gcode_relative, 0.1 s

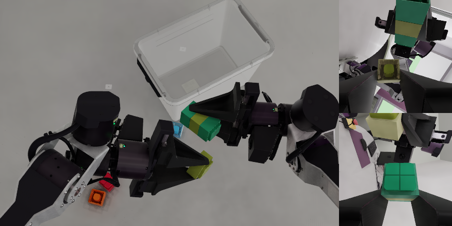R 313 -45 329, 9 99 6, 18 -8 98, 31. L 217 -42 337, -5 -94 -34, 36 -34 87, 31. Camera 49 11 946, 40 -2 -92, -5 -100 0

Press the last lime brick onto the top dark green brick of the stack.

T1 G91 G1 X0.0 Y0.0 Z0.0 A0.0 B0.0 C0.0 S0.0
T2 G91 G1 X0.6 Y-2.3 Z1.3 A-0.1 B0.3 C-0.2 S0.0
